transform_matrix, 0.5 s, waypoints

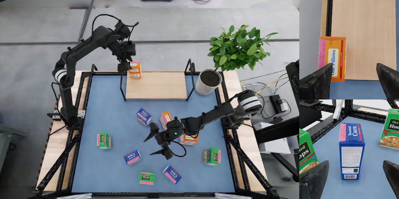R -156 18 128, -41 83 -37, 90 45 1, 65. L 294 123 210, -1 -42 -91, -100 -3 2, 53. Camera -253 14 920, 41 0 -91, 0 -100 0
right matrix: -0.172 0.895 -0.411 -0.156 0.330 0.446 0.832 0.018 0.928 0.007 -0.372 0.128; gripper: 0.065
left matrix: 0.037 -0.999 -0.006 0.294 -0.906 -0.031 -0.421 0.123 0.421 0.021 -0.907 0.210; gripper: 0.053

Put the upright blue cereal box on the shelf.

right matrix: -0.108 0.960 -0.259 -0.094 0.441 0.280 0.853 -0.050 0.891 -0.022 -0.453 0.183; gripper: 0.066
left matrix: 0.246 -0.951 0.186 0.099 -0.921 -0.289 -0.260 0.142 0.301 -0.107 -0.948 0.201
